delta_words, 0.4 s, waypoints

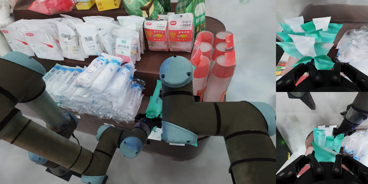R 85 536 362, 12 93 35, -94 0 33, 67. L -37 729 426, 27 58 77, -94 0 33, 67. Camera 952, -13 77 63, 99 16 0

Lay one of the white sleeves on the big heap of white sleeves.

R right 0 tipaway 0 close 40 L right 8 up 1 near 3 tipaway 0 close 39
